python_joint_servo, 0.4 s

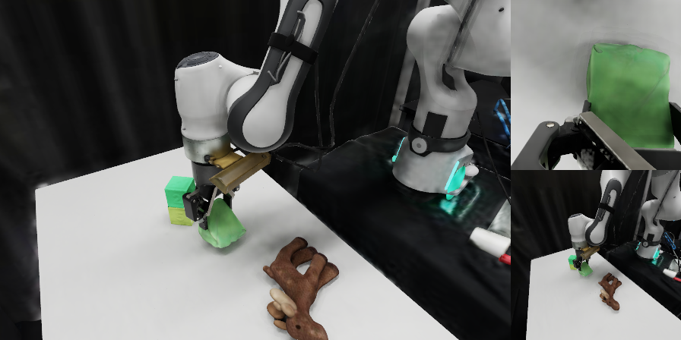R joints -4 26 -11 -129 10 155 46, 514 -144 63, 0 0 -100, 94 35 0, 71. Camera 701 343 537, -42 -71 -56, -86 52 -1
arm.servo_j([-0.063, 0.452, -0.195, -2.247, 0.181, 2.703, 0.809])
arm.gripper.move(0.071)

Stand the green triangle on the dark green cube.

arm.servo_j([-0.090, 0.267, -0.208, -2.224, 0.071, 2.495, 0.579])
arm.gripper.move(0.031)
